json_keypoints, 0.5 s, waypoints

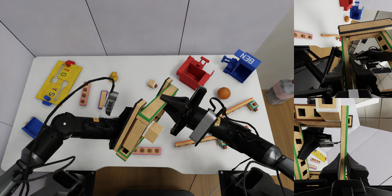R 205 -19 386, 39 89 23, 50 -41 76, 15. L 149 44 290, 6 -86 -50, 46 -42 78, 16. Camera 12 8 854, 40 3 -92, 0 -100 -4
{"right": {"points": [158.2, -126.1, 358.4, 196.2, -11.7, 372.3, 213.9, -26.3, 399.3]}, "left": {"points": [141.4, 147.8, 349.8, 157.3, 36.7, 304.0, 140.9, 51.5, 276.2]}}

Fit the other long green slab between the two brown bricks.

{"right": {"points": [157.3, -125.6, 358.5, 198.6, -14.1, 377.9, 208.7, -22.3, 393.2]}, "left": {"points": [144.0, 145.6, 351.1, 156.4, 37.8, 298.8, 147.1, 46.2, 283.2]}}
